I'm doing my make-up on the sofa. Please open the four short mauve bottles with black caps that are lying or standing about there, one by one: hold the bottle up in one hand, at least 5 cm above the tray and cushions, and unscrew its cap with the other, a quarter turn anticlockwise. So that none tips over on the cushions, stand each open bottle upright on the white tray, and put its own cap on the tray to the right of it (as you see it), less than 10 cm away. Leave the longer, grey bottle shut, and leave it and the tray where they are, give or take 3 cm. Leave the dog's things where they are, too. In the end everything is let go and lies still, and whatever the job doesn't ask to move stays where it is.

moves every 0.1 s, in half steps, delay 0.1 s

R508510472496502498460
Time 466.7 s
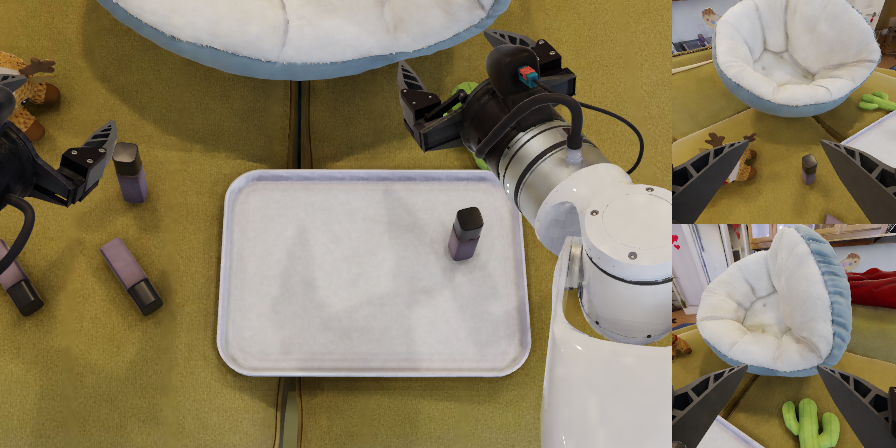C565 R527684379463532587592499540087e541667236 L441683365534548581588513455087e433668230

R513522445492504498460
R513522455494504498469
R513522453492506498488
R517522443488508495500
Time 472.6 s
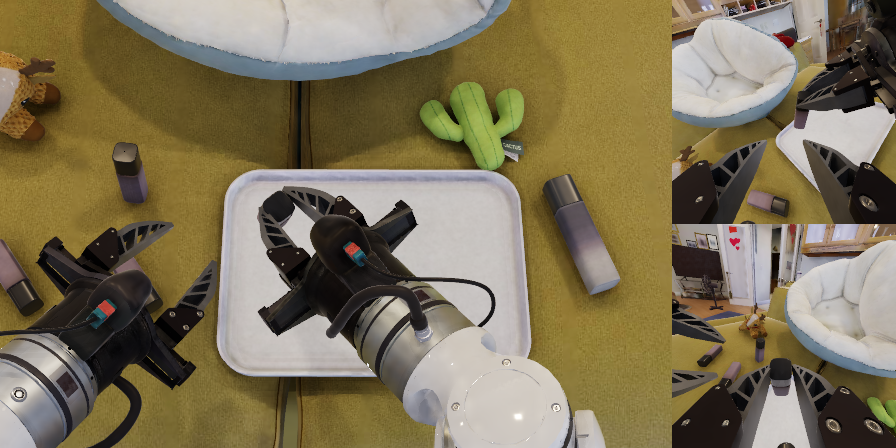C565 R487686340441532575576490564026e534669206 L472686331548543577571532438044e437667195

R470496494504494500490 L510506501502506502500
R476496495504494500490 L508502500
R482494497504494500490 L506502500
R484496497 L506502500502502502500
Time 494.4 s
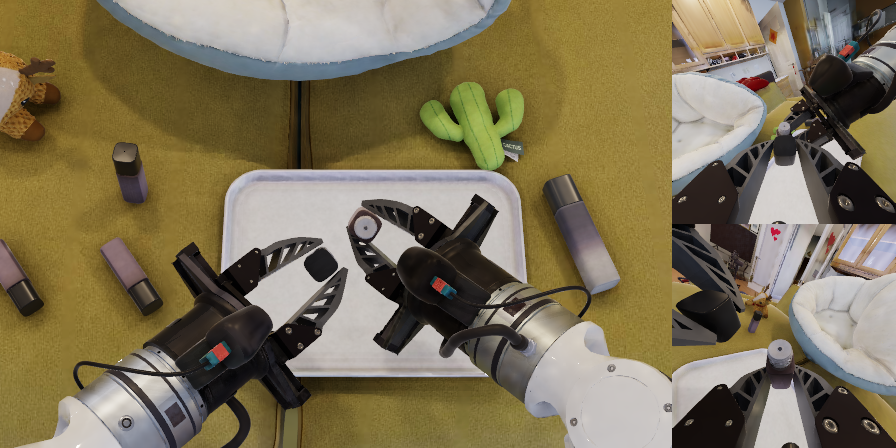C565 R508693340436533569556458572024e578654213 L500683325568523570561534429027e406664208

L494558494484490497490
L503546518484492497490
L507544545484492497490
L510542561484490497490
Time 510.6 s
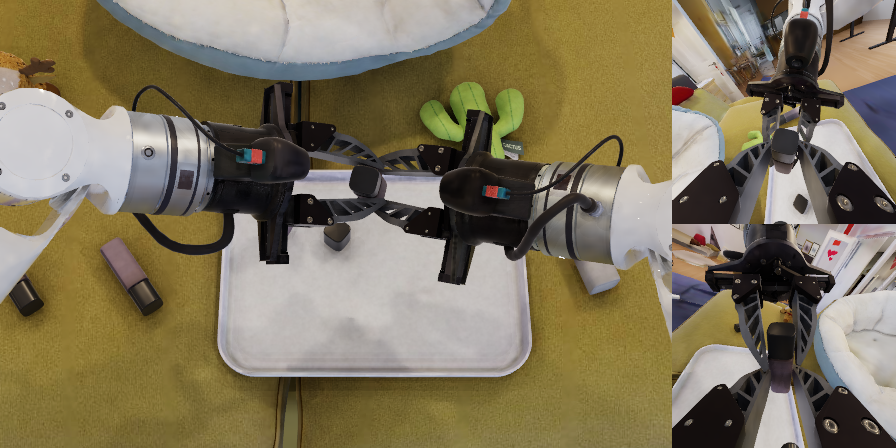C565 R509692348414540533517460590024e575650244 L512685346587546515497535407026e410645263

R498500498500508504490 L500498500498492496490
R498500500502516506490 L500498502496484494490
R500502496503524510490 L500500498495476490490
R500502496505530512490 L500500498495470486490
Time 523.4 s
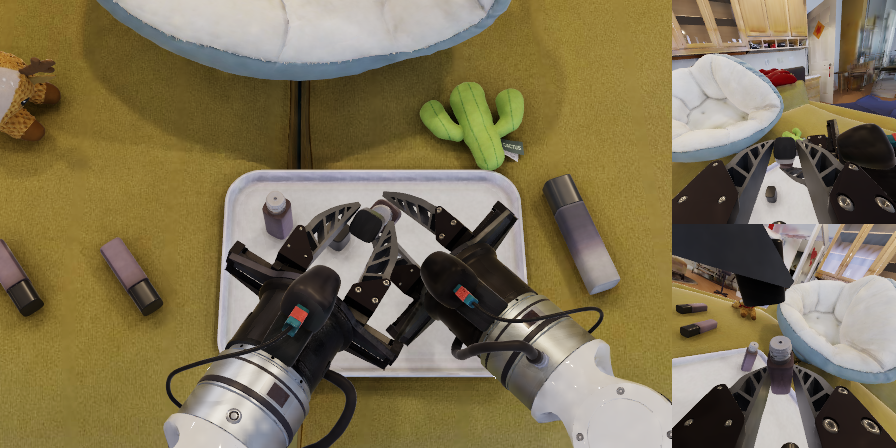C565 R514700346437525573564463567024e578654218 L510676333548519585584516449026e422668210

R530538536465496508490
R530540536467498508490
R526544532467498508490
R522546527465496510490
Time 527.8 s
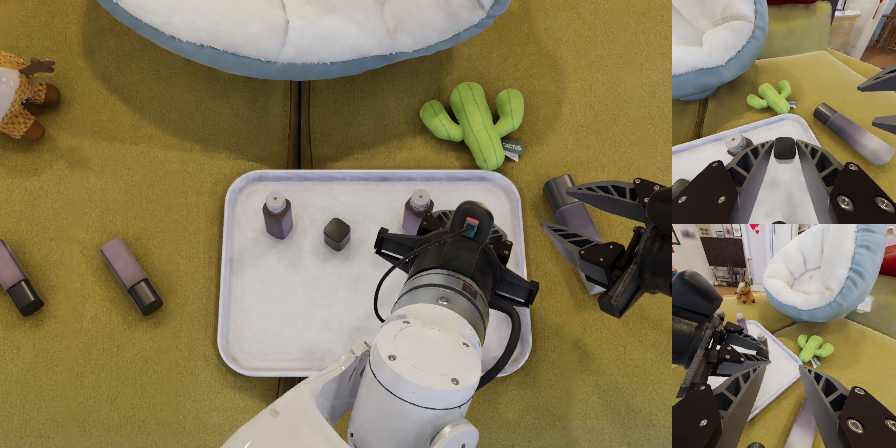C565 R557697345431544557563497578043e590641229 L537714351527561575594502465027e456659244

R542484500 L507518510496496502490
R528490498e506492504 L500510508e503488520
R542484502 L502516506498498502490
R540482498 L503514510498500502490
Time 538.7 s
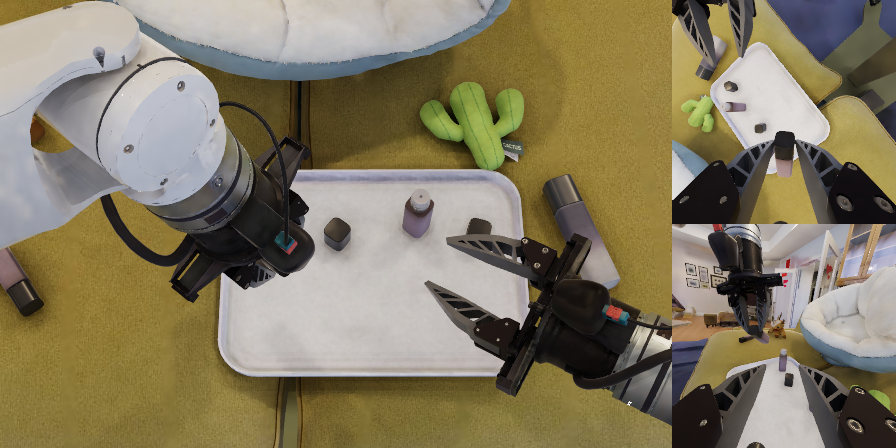C565 R524693329414510550549489587043e585647222 L491690331527596506440522423026e406607280

R464502496508496506500 L526486502489492483490
R468504494506494506500 L524488501487492483490
R470500496510494509500 L524488499485492479490
R472502498508494508500 L520488503487494481490
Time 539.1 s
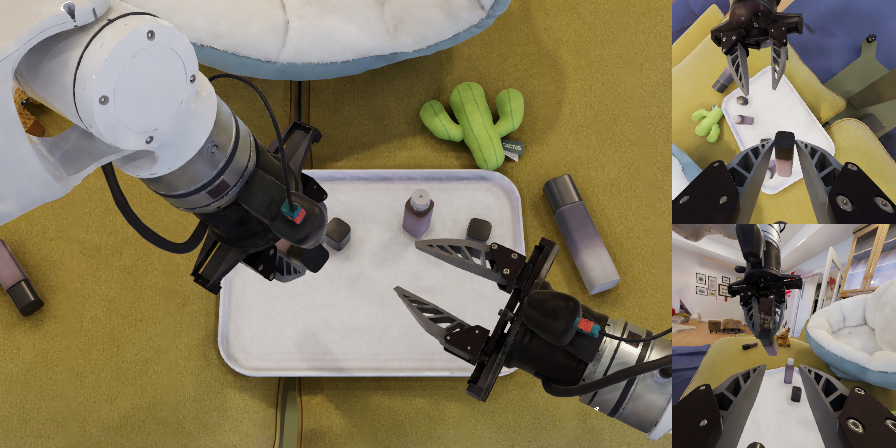C565 R516693328411500546546485588043e580652224 L498687330542591497448522418026e407610279

R478502501506494508500 L516492501487494483490
R482498503508494506500 L514492501487492483490
R482500503508496506500 L512492501489494483490
R486500503506496506500 L508494502491496487490
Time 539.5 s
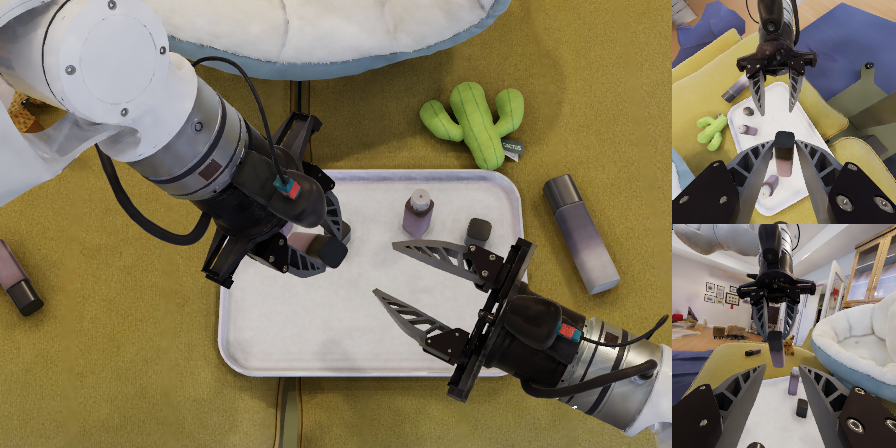C565 R513693328410494543543482588043e576655228 L501685330553585492453521414026e407613279

R486502503502496504500 L508494502491494489490
R486500505502498504500 L512492501491494487490
R486498505504498504500 L514492501491496487490
R490500501 L506496502494498492490
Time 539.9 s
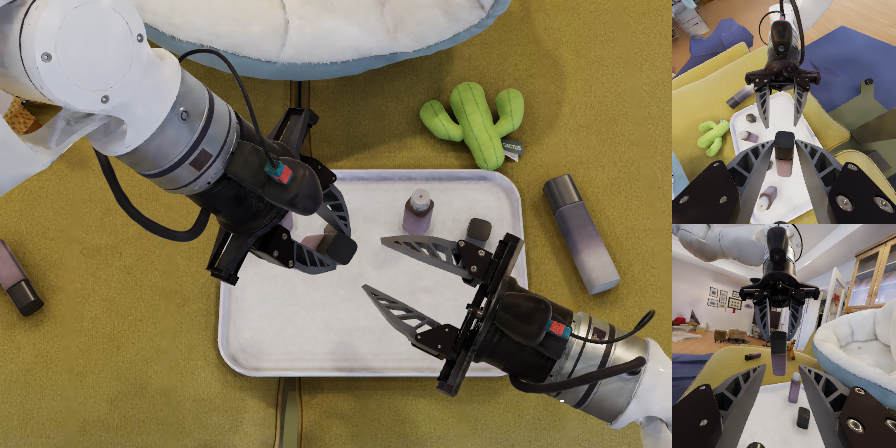C565 R510693329409490541542482589043e573657230 L503684330560579488458519411026e407615278

hold
hold
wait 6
R473502512
R447504523
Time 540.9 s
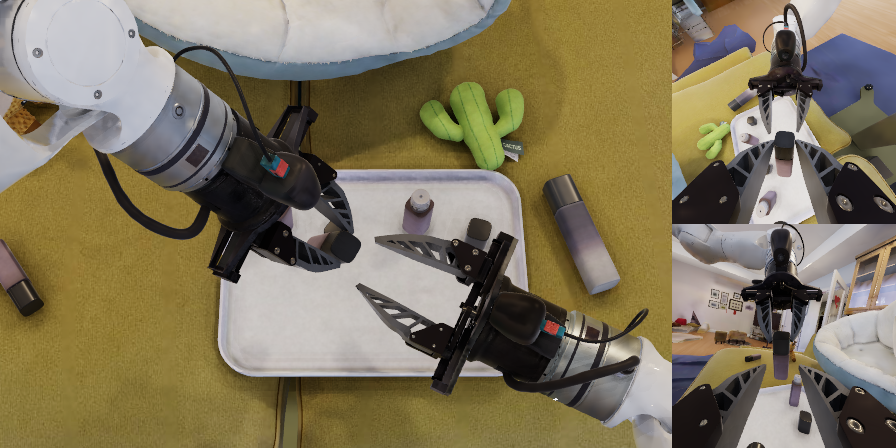C565 R509693329409490541542482589043e572657232 L503684330561578488458519411026e407616278

R455502517
R467498514
R469498516
R475496511500498500467
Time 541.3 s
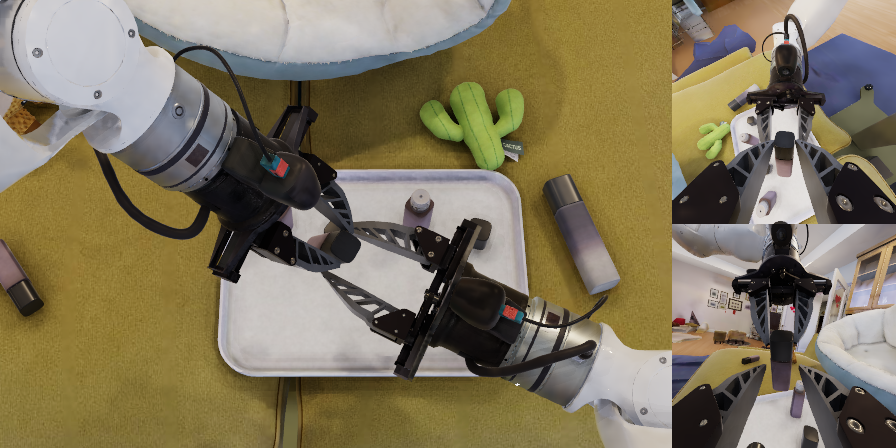C565 R500693333409490541542482589043e568659234 L503684330561578488458519411026e407616278

R490496503500498500467
R500500502500500500479
R500500500500500500487
R500500500500500500487
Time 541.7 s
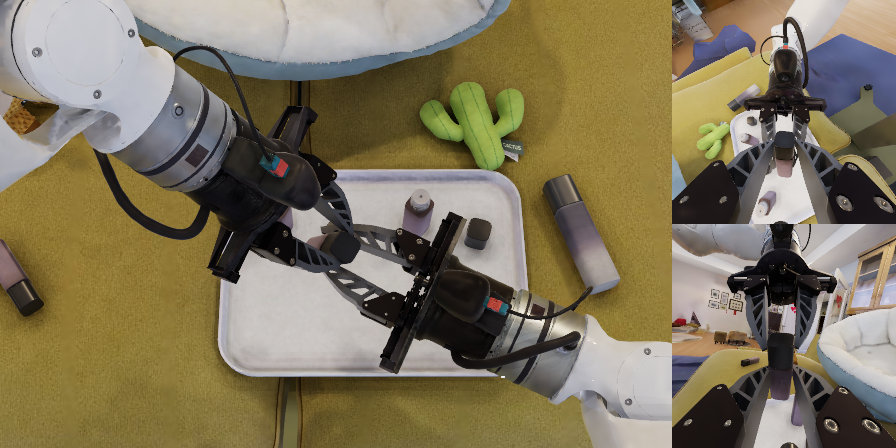C565 R499693334409489540542482589024e567660233 L503684330561578487458518411026e406617277

R500500500500500500487
R500500500496508502490 L502500500504490498490
R500500500494516506490 L500500500506482494490
R500504494491524510490e492516437 L498504492509478490490
R500504494487528511490 L498504492511472489490
R500504492487530513490 L499504490511470489490
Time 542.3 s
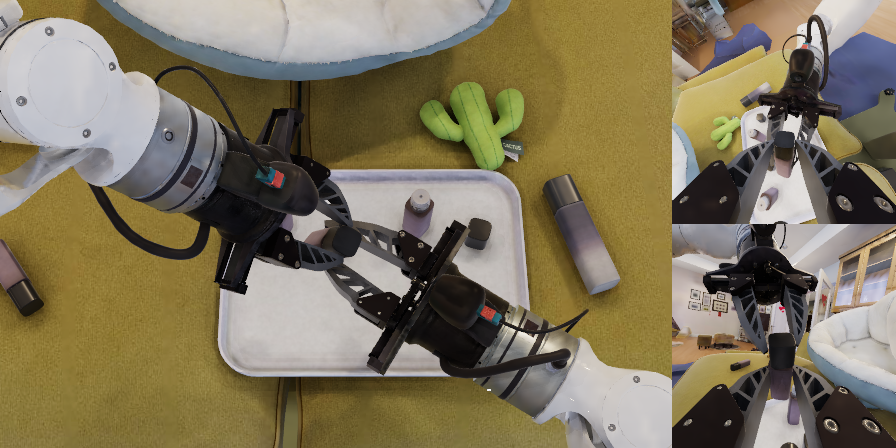C565 R499692335416487553554488583024e567661227 L503683331565576501472525407026e400619273

R500502492487532511490 L499504488511470487490
R500504494487532511490 L499504490511470487490
R500504492487530511490 L499504488509470486490
R500502494487532513490 L501502490509470488490
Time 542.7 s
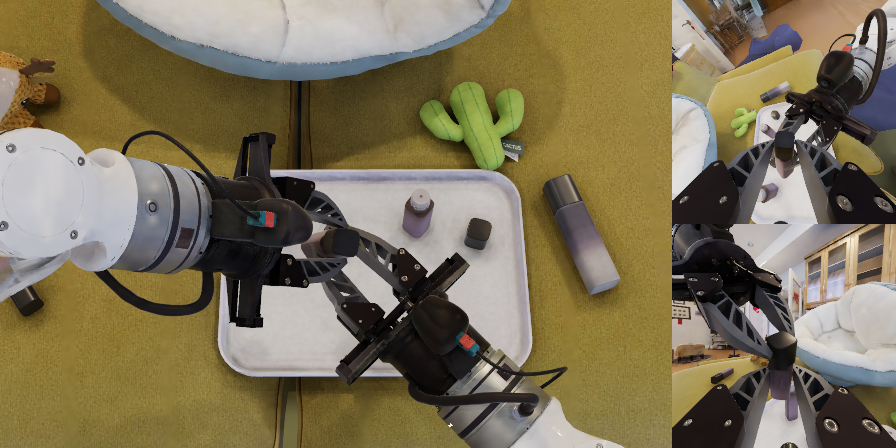C565 R499692335431486571572500569024e563663213 L503683331569569523496535406025e390625264

R502502494487532513490 L501502490511468489490
R502504496487532513490 L503502488511468487490e487552449
R502504496487532511490 L503502488511470487490e495556448
R502502496487532511490 L503502490511470487490
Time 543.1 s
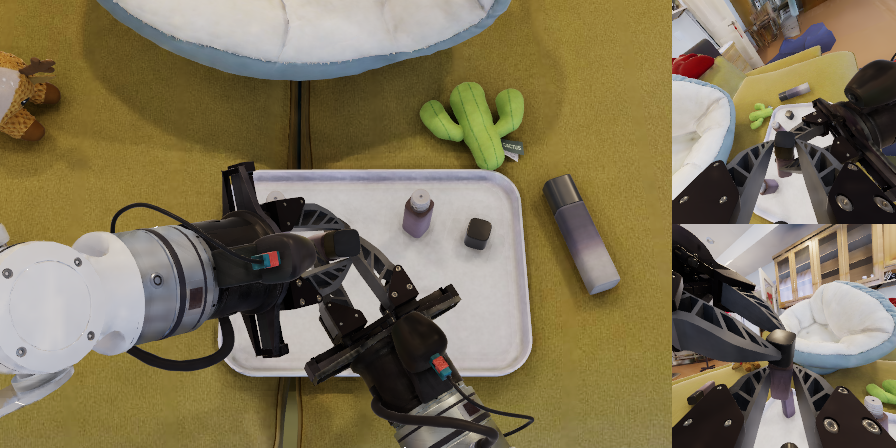C565 R499692335453488588587514548024e554664201 L503683330566559547523543413025e387634254

R502502496487532513490 L503502490511468487490
R502504496492520508490 L507494486504482492490
R502502496498506502490 L509486482
R504498500 L509482490
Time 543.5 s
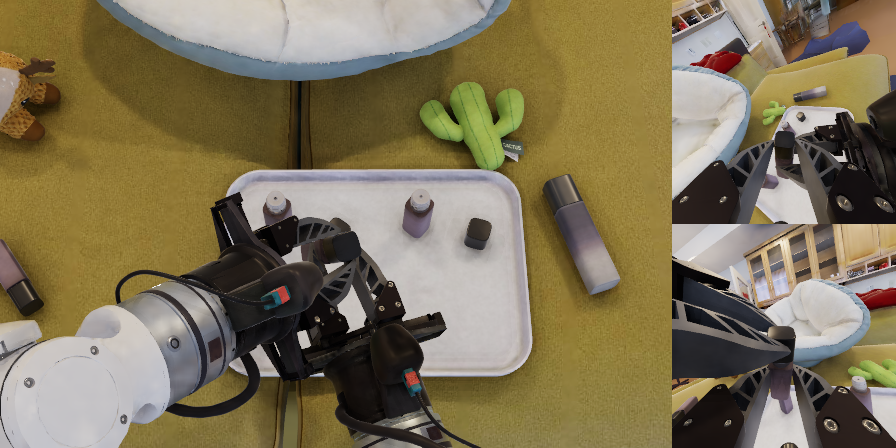C565 R499693335466491594591521535024e547665195 L504681329562553558537545419025e387640249

R504498502e490500497 L508486492
R504500502e490500497 L508486492
R506500500 L511484491
R504502500 L509486490
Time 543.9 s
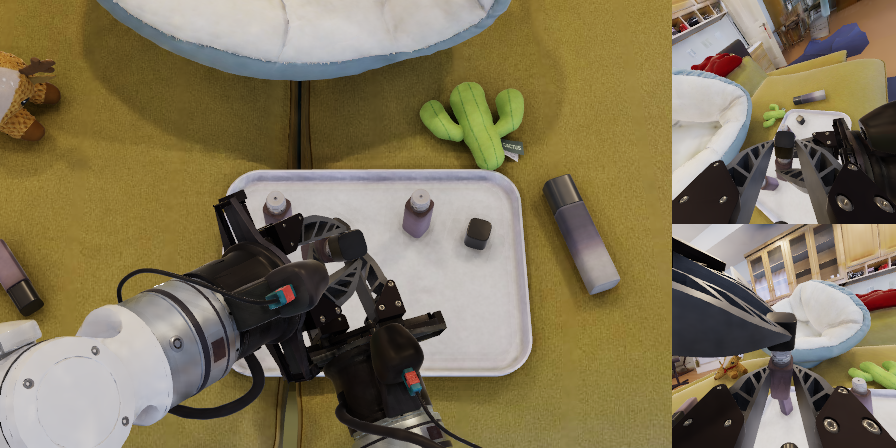C565 R499693335466491594591521535024e546665195 L504679328562553558537545419025e388640249

L509484490
L511484491
L508488492
L506494494
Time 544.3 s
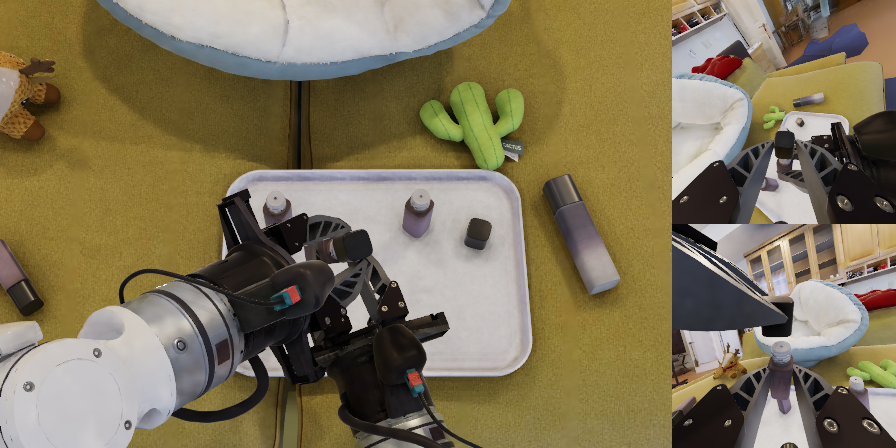C565 R500693335467491594592521534024e546665195 L506676327562553558537545419025e388640249

L504498498
L504500498
L502500496
hold
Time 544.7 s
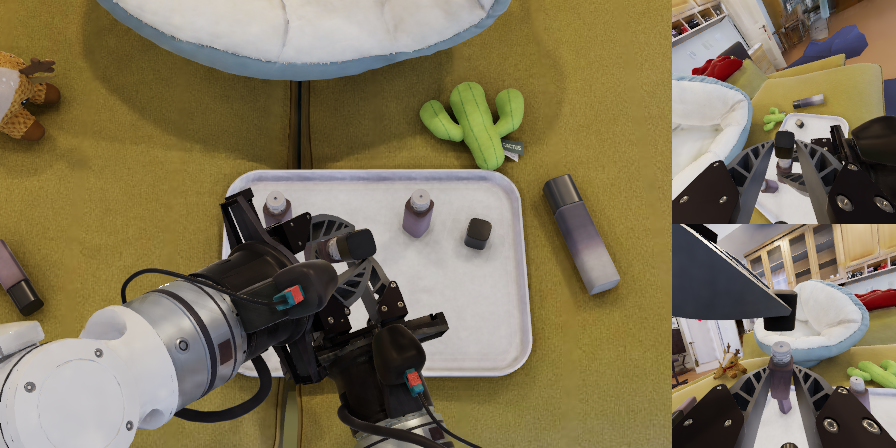C565 R500693335467491594592520535024e546664194 L506676327562552558537545419025e388640250

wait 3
R521506479
R542512460
R545518459
R542498460
R547478457
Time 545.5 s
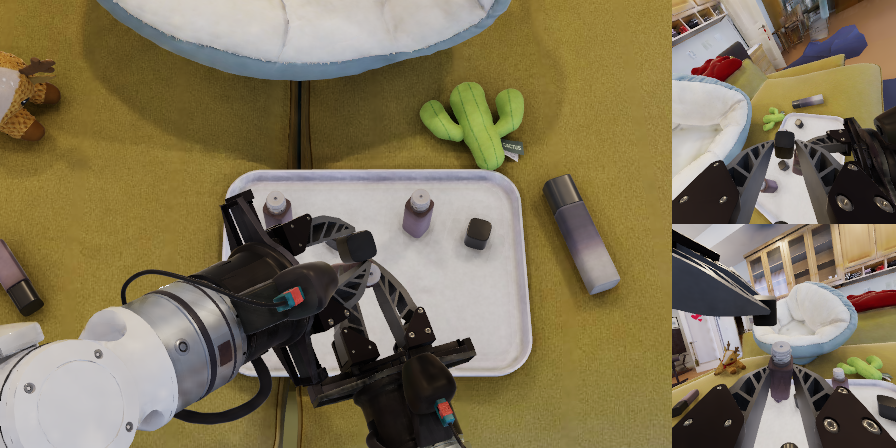C565 R506694329467491594592520535024e550662190 L506676326562553558537545419025e388640250

R555474451
R536484466
R534482468 L509508484498496496490
R540470460 L520518467496492492490
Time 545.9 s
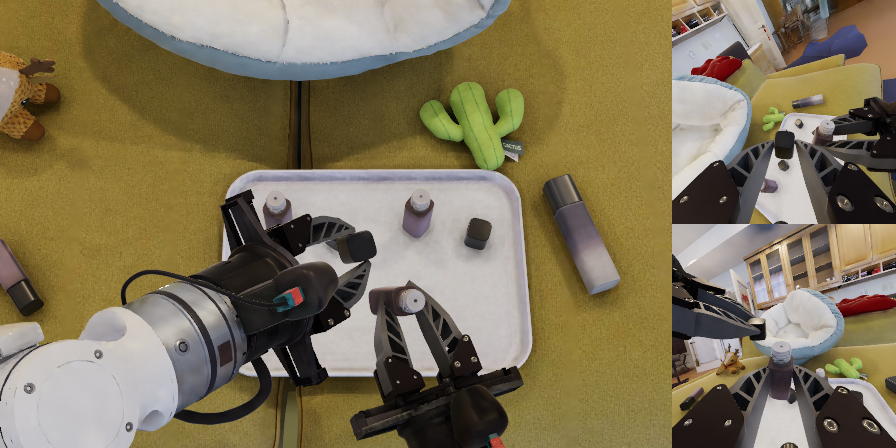C565 R515690321467491594592520535024e555656183 L506676326562552558538545419025e388641249

R551466453 L529524452493492490490
R534478468 L520518465494496494490e509518488
R532478470 L518532469493492490490
R536472464 L518548467493484484490
